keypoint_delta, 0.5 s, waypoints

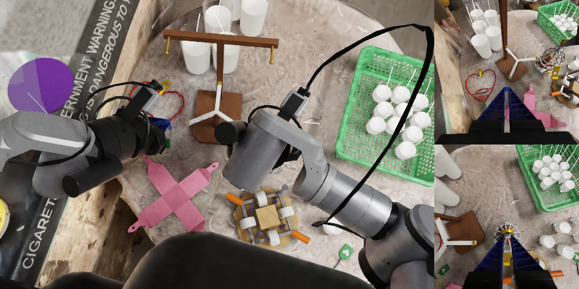R 147 758 273, 31 84 45, 82 0 -57, 17. L -116 723 294, 46 71 54, 75 0 -66, 10. Camera 914, 0 95 32, 100 0 0

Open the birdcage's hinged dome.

R530489542504506486494506487 L500500500493500506507500494
